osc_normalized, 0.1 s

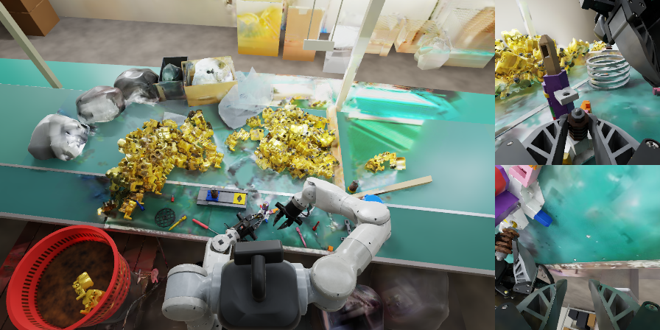R 324 -123 87, -34 59 -74, -59 -74 -32, 26. L 386 -51 55, 56 -81 -18, -83 -53 -18, 18. Camera -119 31 1310, 54 -2 -84, -5 -100 -1

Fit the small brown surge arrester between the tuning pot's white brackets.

[0.000, 0.000, 0.000, 0.000, 0.000, 0.000, 0.40, 0.003, -0.001, -0.002, 0.021, 0.035, -0.015, 1.00]
